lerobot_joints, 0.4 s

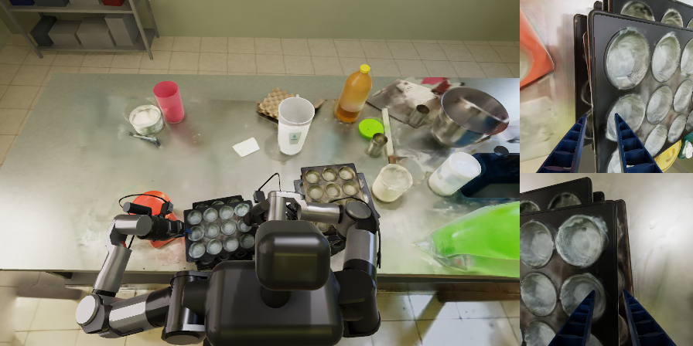R joints -70 -35 66 -109 -57 76 -11, 341 52 107, 19 30 -93, 17 -95 -27, 35. L joints 7 64 12 -110 90 78 70, 294 325 111, 21 -44 -87, 15 -87 47, 32. Camera -96 49 1243, 52 -2 -85, -1 -100 2
{"right_j1.pos": -70.1, "right_j2.pos": -34.9, "right_j3.pos": 65.9, "right_j4.pos": -108.6, "right_j5.pos": -57.4, "right_j6.pos": 76.3, "right_j7.pos": -10.8, "right_grip.pos": 34, "left_j1.pos": 7.0, "left_j2.pos": 63.6, "left_j3.pos": 12.1, "left_j4.pos": -110.3, "left_j5.pos": 90.3, "left_j6.pos": 78.3, "left_j7.pos": 70.4, "left_grip.pos": 32}

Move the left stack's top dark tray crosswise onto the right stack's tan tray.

{"right_j1.pos": -70.1, "right_j2.pos": -34.9, "right_j3.pos": 65.9, "right_j4.pos": -108.5, "right_j5.pos": -57.4, "right_j6.pos": 76.2, "right_j7.pos": -10.9, "right_grip.pos": 0, "left_j1.pos": 6.8, "left_j2.pos": 63.6, "left_j3.pos": 11.9, "left_j4.pos": -110.2, "left_j5.pos": 90.3, "left_j6.pos": 78.2, "left_j7.pos": 70.3, "left_grip.pos": 0}
